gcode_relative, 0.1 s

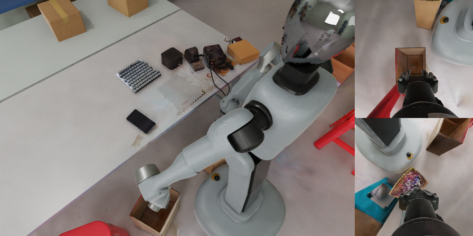R 287 -149 -260, 7 6 -100, 77 63 9, 2. L 206 425 -334, 17 -12 -98, -94 -33 -12, 49. Camera -152 625 1105, 42 -39 -82, -68 -74 0

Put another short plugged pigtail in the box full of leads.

T1 G91 G1 X-0.5 Y-7.2 Z-25.2 A0.8 B-0.9 C-1.5 S0.8
T2 G91 G1 X0.0 Y0.0 Z0.0 A0.0 B0.0 C0.0 S49.6
